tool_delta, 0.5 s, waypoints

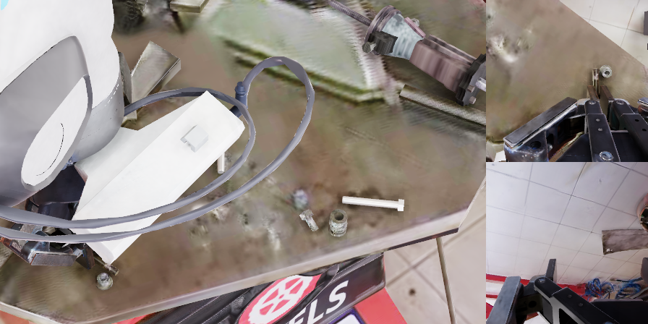R 596 909 27, 25 87 42, -85 -1 52, 88. L -120 793 490, 0 100 0, -61 0 -79, 10. Camera 810, 0 81 59, 100 -1 0

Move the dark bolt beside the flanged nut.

L500500500500500500511
